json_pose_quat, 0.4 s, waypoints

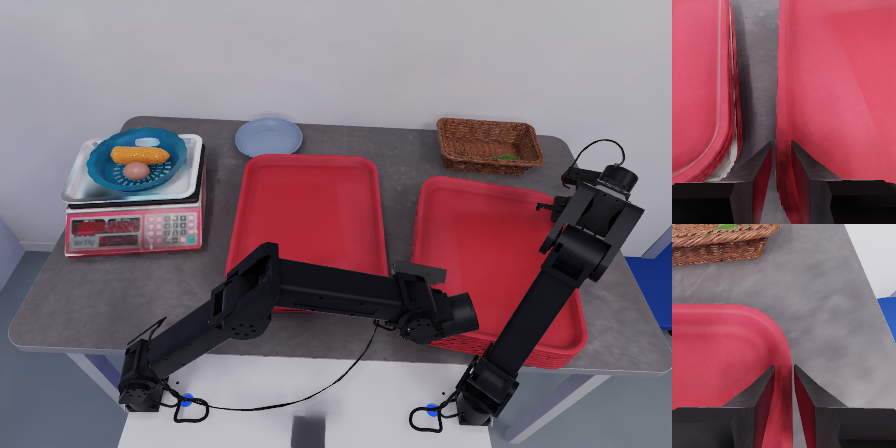R 437 -579 87, 63 -11 -77, -17 -99 0, 18. L 198 -199 88, 75 -12 -65, -16 -99 0, 17. Camera -273 -23 840, 65 -1 -76, 3 -100 4
{"right": {"position": [0.437, -0.579, 0.087], "rotation": [0.030, 0.936, -0.081, 0.340], "gripper": 0.018}, "left": {"position": [0.198, -0.199, 0.088], "rotation": [0.034, 0.905, -0.074, 0.417], "gripper": 0.017}}

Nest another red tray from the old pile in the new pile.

{"right": {"position": [0.440, -0.566, 0.124], "rotation": [0.026, 0.936, -0.081, 0.340], "gripper": 0.035}, "left": {"position": [0.200, -0.187, 0.124], "rotation": [0.032, 0.907, -0.075, 0.413], "gripper": 0.035}}
